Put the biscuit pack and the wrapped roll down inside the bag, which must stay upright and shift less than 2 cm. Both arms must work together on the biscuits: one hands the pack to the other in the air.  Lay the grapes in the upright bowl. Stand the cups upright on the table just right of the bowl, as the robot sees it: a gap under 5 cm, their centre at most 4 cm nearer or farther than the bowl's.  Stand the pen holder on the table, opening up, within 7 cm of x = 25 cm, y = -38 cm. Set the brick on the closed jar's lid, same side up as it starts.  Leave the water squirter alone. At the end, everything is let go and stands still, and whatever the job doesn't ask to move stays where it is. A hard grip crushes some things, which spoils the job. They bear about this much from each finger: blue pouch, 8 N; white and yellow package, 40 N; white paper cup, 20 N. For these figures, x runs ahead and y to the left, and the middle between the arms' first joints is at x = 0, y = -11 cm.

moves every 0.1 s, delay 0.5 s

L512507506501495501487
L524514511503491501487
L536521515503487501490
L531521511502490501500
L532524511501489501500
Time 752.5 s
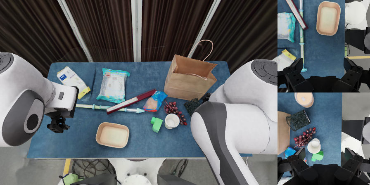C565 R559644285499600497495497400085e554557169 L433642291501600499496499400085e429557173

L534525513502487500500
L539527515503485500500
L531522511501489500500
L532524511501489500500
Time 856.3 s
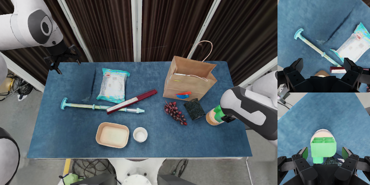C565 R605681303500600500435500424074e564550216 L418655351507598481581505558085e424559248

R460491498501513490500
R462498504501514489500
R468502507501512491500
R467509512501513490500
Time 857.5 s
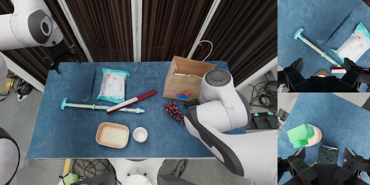C565 R580678302531595495417524450085e556549210 L418655351507598481581505558085e424559248

R488514518500506495500
R487513517500505495500
R488512516500505496500
R488512514500504497500
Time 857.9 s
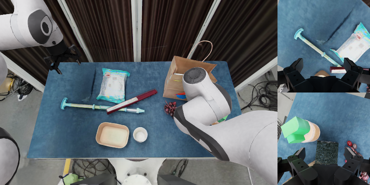C565 R575683307538592492415532459085e555550220 L418655351507598481581505558085e424559248

R489511514500504497500
R489510513500503497500
R489510512500503497500
R491508511499502497500
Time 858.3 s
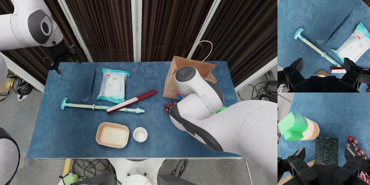C565 R573686310542590491414537464085e555551226 L418655351507598481581505558085e424559248

R492507509
R493505508
R494504507
R494504506
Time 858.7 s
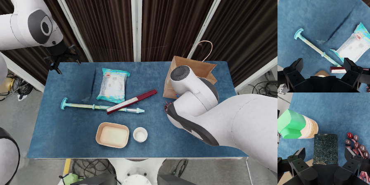C565 R571688312544589491414539467085e555553230 L418655351507598481581505558085e424559248

R494504506
R494504505
R496503504
R499502502
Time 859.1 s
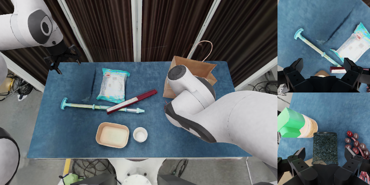C565 R571689312546588490414540468085e555553232 L418655351507598481581505558085e424559248

hold
hold
hold
hold
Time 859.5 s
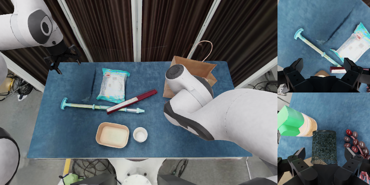C565 R569690314546588489415541468085e554554234 L418655351507598481581505558085e424559248

hold
hold
hold
hold
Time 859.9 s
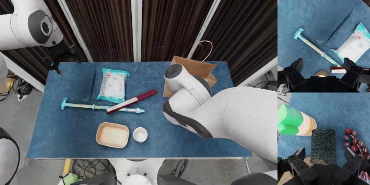C565 R569690314546588489415541468085e554554235 L418655351507598481581505558085e424559248

hold
R506512503
R512523505
R515532507
R511531508
R508532509
R506528510
R505526511502499502500
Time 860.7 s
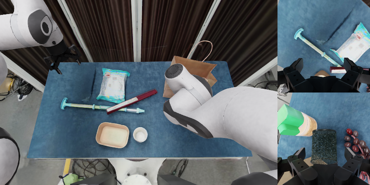C565 R570691314547588489415541468085e555555236 L418655351507598481581505558085e424559248

R505523510502499502500
R504521509502500502500
R503519508
R503517508
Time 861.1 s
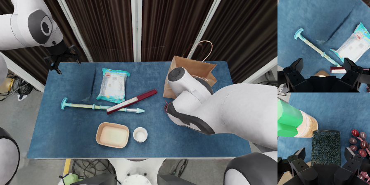C565 R574697314548587488415542467085e556557241 L418655351507598481581505558085e424559248

R503517508e497508514
R503517507e496508513
R501515507
R498512506
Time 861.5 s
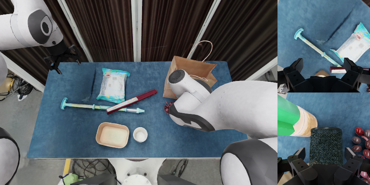C565 R576702315548587488415542467085e556559245 L418655351507598481581505558085e424559248

R496509506
R496508506
R496507505
R497506504
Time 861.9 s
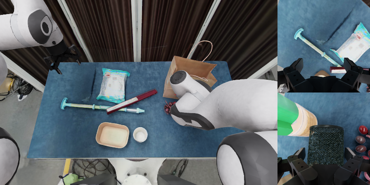C565 R578705316548587489415542468085e556561247 L418655351507598481581505558085e424559248

R498505502
R498503501
R499502500
R499502500
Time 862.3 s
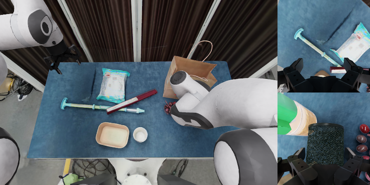C565 R578706317547587489415542468085e556561249 L418655351507598481581505558085e424559248

R499502500
R499502500
R499502499
R499502499
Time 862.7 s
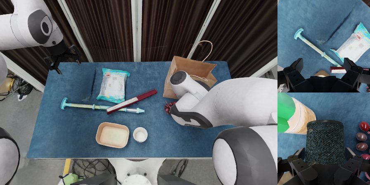C565 R578707318547588490415541468085e556562249 L418655351507598481581505558085e424559248

R499501499
R499501499
R499501499
R499501499
R499501499500500501475
R499501499500500501475
R499501499499500501477
R499501499499500501477
R499483494499499503477
R498464489500498505490
R497460483500494511490
R498457478502490517490
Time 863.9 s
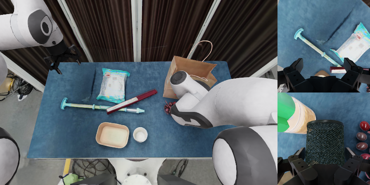C565 R578707318546588490415541468083e556562249 L418655351507598481581505558085e424559248

R502464478502491514490
R506472479501494508490
R505479483501496503490
R501485487500497501490
R500487490
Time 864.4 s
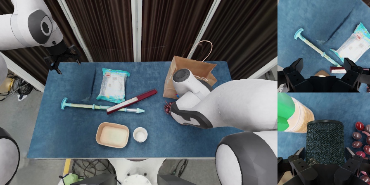C565 R575704317540591490412534466083e556560246 L418655351507598481581505558085e424559248

R502488491
R503488493
R504489495
R503492496
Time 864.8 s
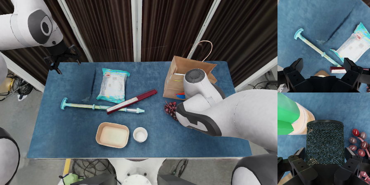C565 R576699315532595493411527463083e558556238 L418655351507598481581505558085e424559248

R502496498
hold
hold
R500502500
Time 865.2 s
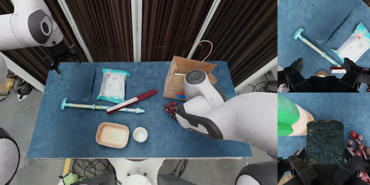C565 R576698313531595494412526461083e558555235 L418655351507598481581505558085e424559248

R500502501
R500502502
R500502502
R500502503
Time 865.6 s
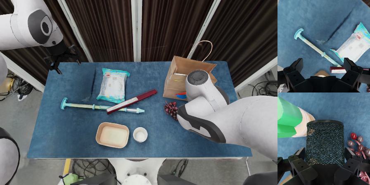C565 R576696312531595495412527461083e558554233 L418655351507598481581505558085e424559248

R500502503
R500502503
R500502503
R497499496501496507490
